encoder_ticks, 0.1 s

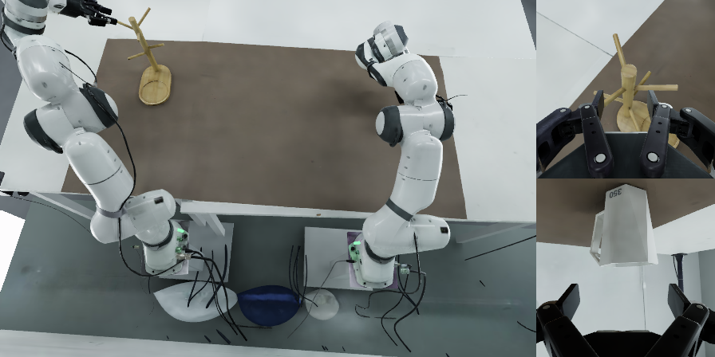R joints 0 47 0 -66 -38 57 -36, 529 -577 140, -74 -55 -38, 58 -81 3, 88. L joints 21 27 5 -67 -51 94 91, 707 615 323, 39 -62 -68, -83 -55 3, 53. Camera -212 0 1186, 35 1 -94, 6 -100 1
2050,2579,2043,1302,1613,2697,1635,88,2283,2355,2106,1282,1472,3116,3086,53

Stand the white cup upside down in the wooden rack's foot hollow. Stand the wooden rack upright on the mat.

2041,2606,2038,1336,1616,2685,1612,88,2291,2359,2097,1274,1451,3117,3116,53
